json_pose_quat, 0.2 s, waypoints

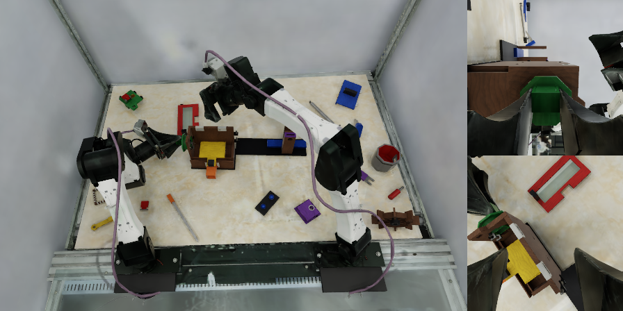R 422 85 222, 46 67 -58, 75 -64 -14, 75. L 385 219 107, 60 -80 1, 1 2 100, 27. Camera -194 7 963, 51 2 -86, -2 -100 -4
{"right": {"position": [0.422, 0.085, 0.222], "rotation": [0.248, -0.821, -0.343, -0.384], "gripper": 0.075}, "left": {"position": [0.385, 0.219, 0.107], "rotation": [0.676, 0.666, 0.227, 0.218], "gripper": 0.027}}

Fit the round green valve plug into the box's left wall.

{"left": {"position": [0.385, 0.217, 0.106], "rotation": [0.676, 0.667, 0.227, 0.217], "gripper": 0.000}}
